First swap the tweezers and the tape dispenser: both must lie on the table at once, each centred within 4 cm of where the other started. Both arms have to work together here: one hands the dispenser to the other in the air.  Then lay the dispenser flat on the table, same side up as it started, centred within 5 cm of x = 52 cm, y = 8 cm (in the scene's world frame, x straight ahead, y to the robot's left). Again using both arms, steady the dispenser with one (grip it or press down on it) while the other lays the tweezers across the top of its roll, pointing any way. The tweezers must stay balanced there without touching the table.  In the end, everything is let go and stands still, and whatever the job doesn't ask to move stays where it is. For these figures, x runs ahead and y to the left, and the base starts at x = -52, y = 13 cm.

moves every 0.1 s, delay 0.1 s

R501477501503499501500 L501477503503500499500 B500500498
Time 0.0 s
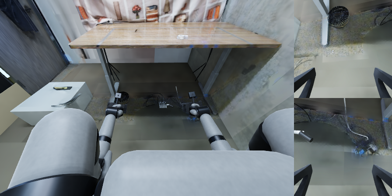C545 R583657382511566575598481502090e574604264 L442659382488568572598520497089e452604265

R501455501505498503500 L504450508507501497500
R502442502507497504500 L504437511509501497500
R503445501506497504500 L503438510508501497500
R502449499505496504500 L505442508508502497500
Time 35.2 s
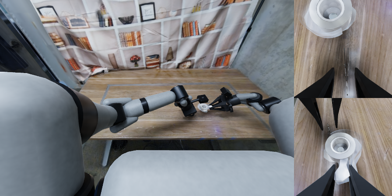C546 R594625353419558506508500600019e616562269 L568631348559580508511502401040e467575303

R478500501 L495491508499504484519
R472499500 L498490508499504485527
R478499499 L500490506499503487518
R483500499 L499494505499502490510
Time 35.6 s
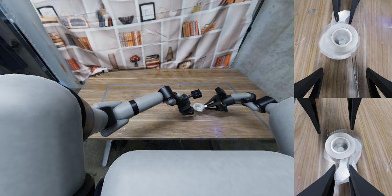C546 R585625353418557507508500600019e617560268 L568627352575566505506501400073e461578301

R488500499 L497497503499502493500
R490500499 L501497502499502495507
R491500499 L503498502499501497506
R491500499 L504498502499501497500
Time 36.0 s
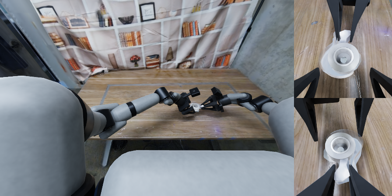C546 R580625353418557507509500600019e617560268 L568626353580560504505500400079e460579300

R494500499 L505496501500501497500
R495500499 L501498501
R494500499
R492500499
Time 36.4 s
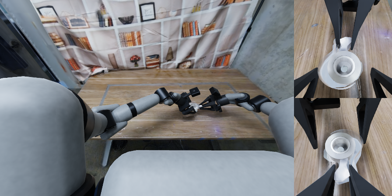C546 R578625353418557507509500600019e617559268 L569626353581558504504500400079e460580299

R493500499
R496500499
hold
hold
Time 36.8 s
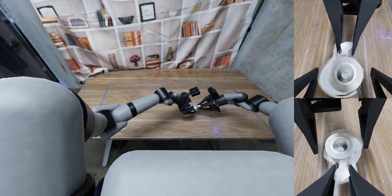C546 R576625353418557507509500600019e617559268 L569625353582558504504500400079e460580299

hold
hold
hold
hold
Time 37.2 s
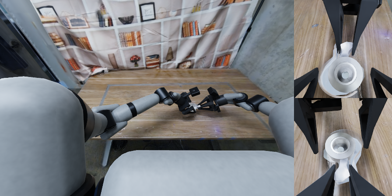C546 R576625353418557507508500600019e617559268 L569626353582558503504500400079e460580299

hold
L502499498
L504499497
L503500497500500500460
L503498498500500500460
L502499499500500500460
L502498499500500500460
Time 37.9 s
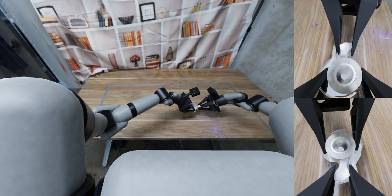C546 R576625353418557507508500600019e617559268 L570626353582558503504500400047e460580299

L502498499500500500460
L502498499500500500460
L503498499
L503498499
L502498499
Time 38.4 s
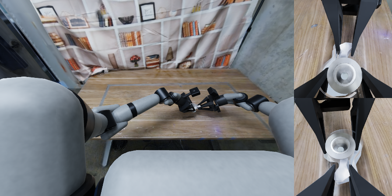C546 R577625353419558507508500600020e617559268 L570626353582558503504500400047e460580299

L501498499
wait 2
R499500500500499500530
R499500500500499500530
R500499501500500500525
R501499501500500500505 L498500502
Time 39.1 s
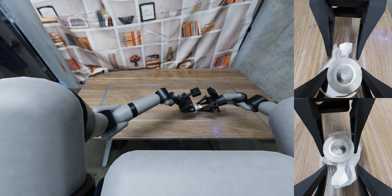C546 R576626353418558507508500600048e617559268 L571626352582558502503500400047e460580299

L498500502
L498500501
hold
L484500501
L469500501
L473502502
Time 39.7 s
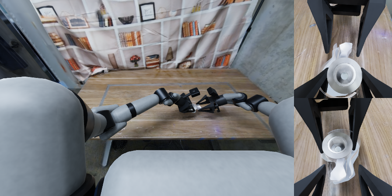C546 R576626353418558506508500600048e617559268 L565626352582558503504499400047e457580298

L473501505500498501490
L472497505500498499490
L472497507501497499490
L469503511500495501490
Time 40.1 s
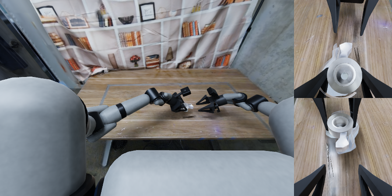C546 R576626353418558506508500600048e617559268 L554626355581558507508500400047e449578296

L469501513499493500490
L467499517500491499490
R503504500500496500500 L466502518501491500490
R505508501500492500500 L467503516500491500490
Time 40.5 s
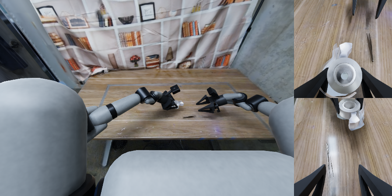C546 R577627353419558504505501600048e616561269 L542627361580559515518500402047e442577293

R504509502500491501500 L468501517500491500490
R501508503501491502491 L467501517500491500490
R502508504501491502491 L467501517500491500490
R502509503500490502495 L467501517501491500490
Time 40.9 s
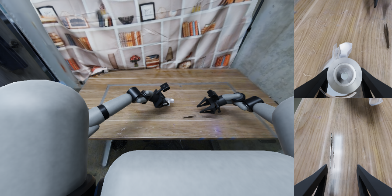C546 R580632353418557492492502600038e612567274 L529628368577559524531499405047e437576290

R499503504501494502500 L467500517501492499490
R496498504e496494509 L467501516500492499490
R498497502e501489505 L467502516500491500490
R502496503 L467502517500491500490
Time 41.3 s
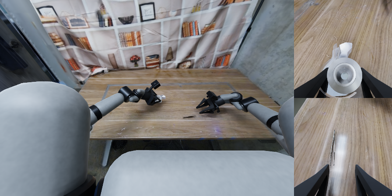C546 R578633352418556486484502599038e608570278 L516627375574558534541500409047e433575288

R503496504 L466502517500491500490e492493497
R502497503 L465503518500491500490e492493497
L464502518501491501490
Re501491504 L465498520501491501490
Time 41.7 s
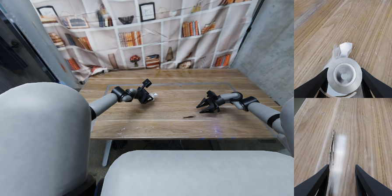C546 R579633354418556488486501599038e608569279 L503628382570558542552499415047e430574286

Re500490505 L466500518501491500490
L466502517500490500490
R501498502 L465503517500490500490
L466503517500491500490
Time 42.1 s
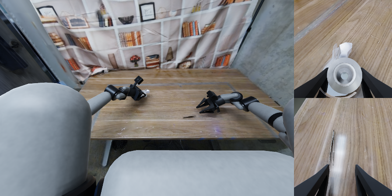C546 R579633353418556488486501599038e608567280 L490628389564558551562500422047e429573286

L468507516500493500490
L474510512500495500490
Re500492504 L480510509500497500490
Re499492504 L493505504
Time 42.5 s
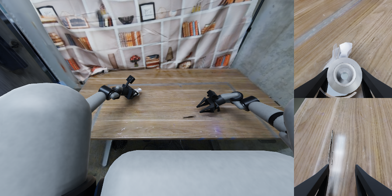C546 R580633353418556488486501599038e608566280 L478632394558559556570500428047e429574286

R500498501 L496506503
R500497502 L496508503
L495510503
L497508502
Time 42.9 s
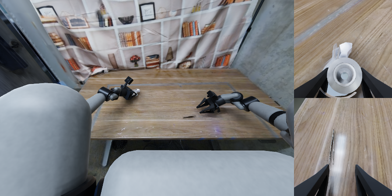C546 R580633354418556488486501599038e608565281 L475635396558559557570500428047e430575287

L499505502
L498504501
Re499493504 L499503501
Re499493504 L500504500
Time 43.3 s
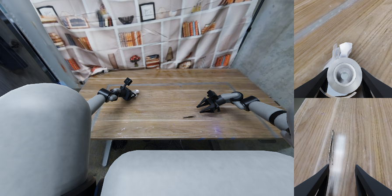C546 R580633353418556488486501599038e608565281 L473638397558559557570500428047e432576287

R500498502 L502506499
R499497502 L502504499
L502502499
L502499500
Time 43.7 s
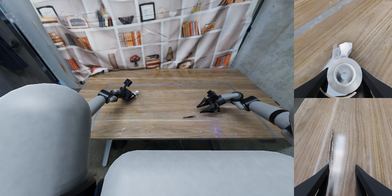C546 R580632354418556489487500599038e607564282 L474639396558559557570500428047e432576287

L502499500
hold
hold
hold
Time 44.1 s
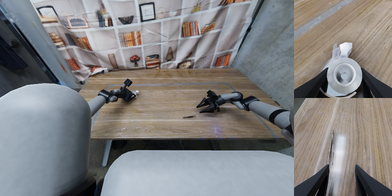C546 R579632354418556488486500599038e607564282 L474639396559558556569500428047e432577287

hold
hold
R498501499 L500499500500500500534
R496502497 L500499500500499500534
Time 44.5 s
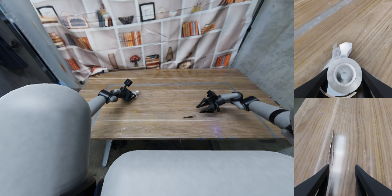C546 R579633354418556489487500599038e607563282 L474639396559558556569500428050e432577287

R495502495 L500499500500499500530
R494501495 L499501500500500500510
R494501495
R495502495
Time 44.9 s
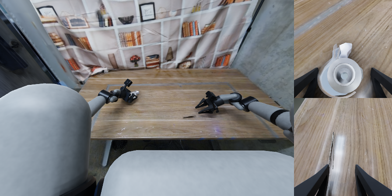C546 R577633353418556489486499599038e608563281 L474639396559558556569500428079e433577287

R495503495
R494503494
R494503494
R495503494
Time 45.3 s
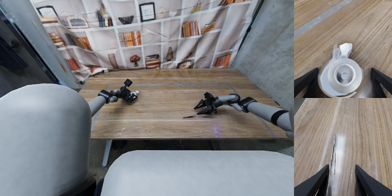C546 R575634351418556489486499599038e609562280 L474639396559558556569500428079e433577287

R495503494e501494499
R494503494e501494500
R495502496
R497499499
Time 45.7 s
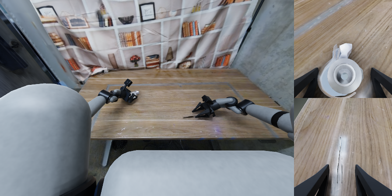C546 R572636348418556488487501599038e609561280 L474639396559558556569500428079e433577287

R495500497
R494502495
R494502495
R496502496
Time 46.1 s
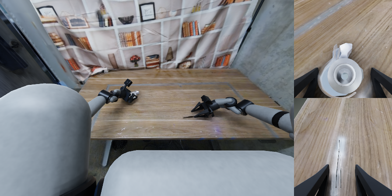C546 R570636348418556489487499599038e610561279 L474639396559558556569500428079e433577287

R498505496
R499507497
R498506497
R498507498
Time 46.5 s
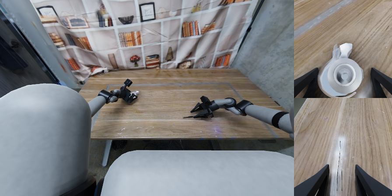C546 R569637347418556489487499599038e609561279 L474639396559558556569500428079e433577287

R499508499
R499509498
R499507498
R499506499
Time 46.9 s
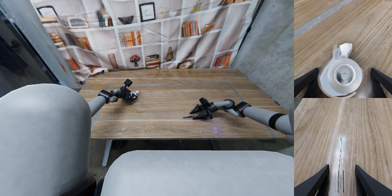C546 R569640347418556489487500599038e609563280 L474639396559558557569500428079e433577287

R499506499
R499507498
R500500500500500500500
R500500500
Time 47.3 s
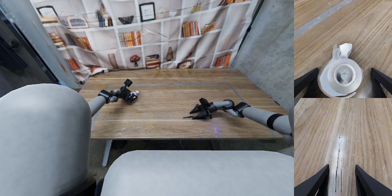C546 R569640348418556490486498599038e608564280 L474639396559558556569500428079e433577287

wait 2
R500500499
R500499499
R500499500500500500462 L500500500500500500460
R501499500500500500462 L500500500500500500460
R500500499500500500478 L500500500500500500460
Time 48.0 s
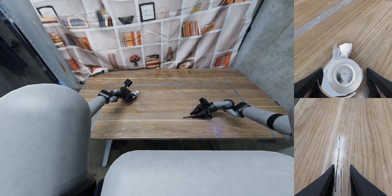C546 R569640348418556490487499599004e608564280 L474640396559558556569500428047e433577287

L500499500500500500460
L500499500500500500460
L500499500500500500460
R498488501 L503487499
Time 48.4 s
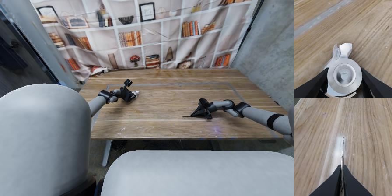C546 R569640348418556490487499599004e609563280 L474640396559558556569500428047e432576287

R495475502 L505475497
R489471507 L511471495
R485471513 L513475493
R489484508 L509488494
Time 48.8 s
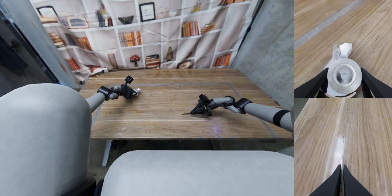C546 R565632350418556490487499599004e610559279 L479630395560557556569500427047e429574286

R496494502 L501497498
L495501500
L495501500
L496501500
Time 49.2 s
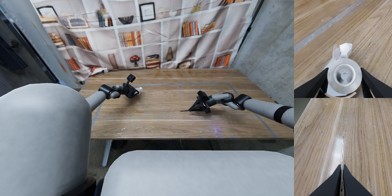C546 R564630351418556490486498599004e611557279 L480629394560557556568500427047e428573286

hold
hold
hold
hold
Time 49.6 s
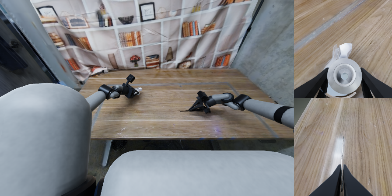C546 R564630350418556490487498599003e611557279 L480629394559557556569500427047e428573286

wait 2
R491499505500502500497 L513500492500506500490
R482499509500503500497 L527501485500512500490
R480497508500502500497 L527501484500513500490
R477495511501502500497 L530496486501513499490
R477496512501503500497 L533495485501515499490
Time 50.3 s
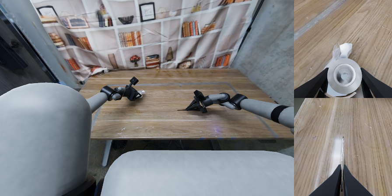C546 R559630354418556495494500600003e610557280 L487631388565559547559500419047e429573286

R478497509 L531497485501514499490
R477497509501502500497 L533496485501514499490
R476498510500503500497 L535497483500515499490
R477496509500501501497 L532496485500513499490
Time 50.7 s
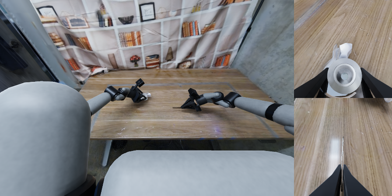C546 R551631358418557499499500600003e608557282 L499632382573559534542499409047e430573287

R477496510501502500497 L531496485501513499490
R476496511501503500497 L533497483501515499490
R477496508501501500497 L531497485500514499490
R478496509501502500498 L529500487500513499490
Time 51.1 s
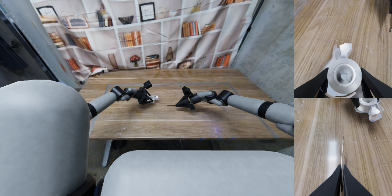C546 R544630362418557503504500600003e606558284 L511631375579558520525499403047e433573290

R479497509501502500497 L523503489501512499490
R479496508501501501497 L523504487500511499490
R484496505 L517501491500508499490
R486497505500501500497 L513503494500505499490
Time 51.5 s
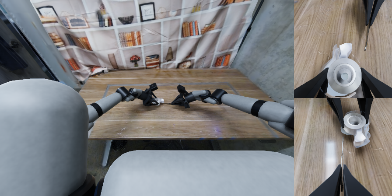C546 R538630365418556506507500600003e604559286 L518633372581558510513499401047e437574292

R487497505 L510506496
R485496504501500501498 L510507494
R487495504 L509506494
R489497503501500500497 L508507494
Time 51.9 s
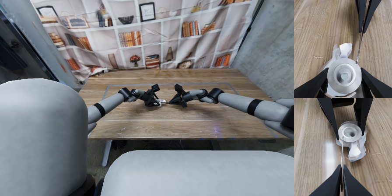C546 R535630366418557508510501600003e603560287 L520635371581558509511500401047e438575292

R489497504 L507507495
R488496503501500500497 L507507495
R490496504 L507506496
R493497502 L506504497
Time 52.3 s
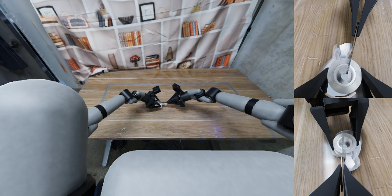C546 R533630367418557509511500599003e602560288 L522637370581558508511499401047e439577292

R495497501 L504501498
R497497501 L504500499
R497498501 L503500499
R497498501 L503500499
R497497501 L503500499
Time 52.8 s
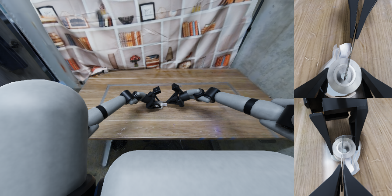C546 R532630368418557509511500599003e602560288 L522637370581558508511499401047e440577292

R498497501 L502500499
R499498501
hold
hold
